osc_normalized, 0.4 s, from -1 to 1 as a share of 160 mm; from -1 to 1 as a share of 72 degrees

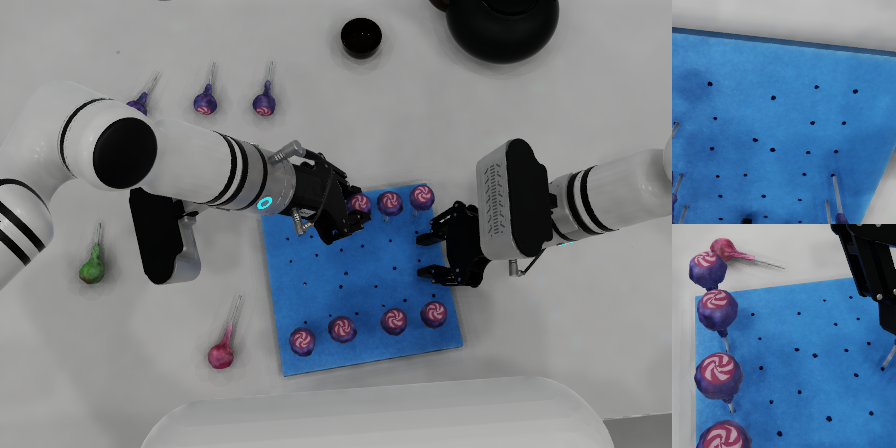R 317 -101 24, 6 58 -81, 100 -10 1, 31. L 360 -22 82, 11 -57 -81, 98 20 0, 22. Camera 103 20 774, 33 -3 -94, -8 -100 0

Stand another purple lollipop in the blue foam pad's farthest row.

[0.000, 0.000, 0.000, 0.000, 0.000, 0.000, 0.01, -0.002, 0.003, -0.016, 0.000, 0.000, 0.000, 0.60]
